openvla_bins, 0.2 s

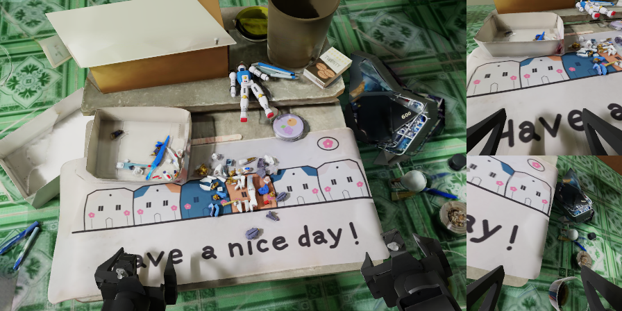R 284 167 733, 2 -39 92, 88 -43 -19, 84. L -159 183 748, 6 -60 80, 100 7 -3, 87. Camera 787, 0 -47 -88

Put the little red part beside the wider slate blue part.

122 125 128 124 128 132 219 136 127 129 125 133 138 224
